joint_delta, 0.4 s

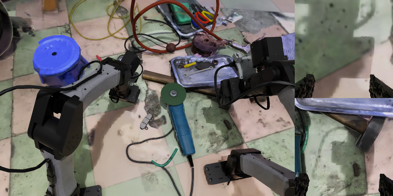R joints -6 62 65 -71 -2 -6, 228 -304 208, 36 1 -93, 0 -100 -1, 79. L joints -35 118 89 -54 -2 -10, 343 56 55, 11 -4 -99, -44 -90 -1, 64. Camera -39 31 772, 46 -8 -88, -17 -98 -1

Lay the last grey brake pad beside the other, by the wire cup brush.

R500500500500500500501 L431426408553513527501
